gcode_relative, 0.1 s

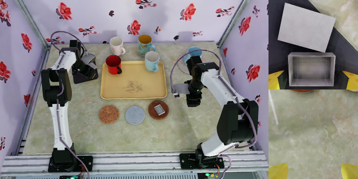R 281 -268 120, 4 -1 -100, 100 -2 4, 65. L 513 282 17, 21 -16 -96, -53 -85 2, 67. Camera -158 16 955, 51 -1 -86, -2 -100 0

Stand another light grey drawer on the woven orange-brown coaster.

T1 G91 G1 X0.0 Y0.0 Z0.0 A0.0 B0.0 C0.0 S65.2
T2 G91 G1 X0.0 Y0.0 Z0.0 A0.0 B0.0 C0.0 S67.4
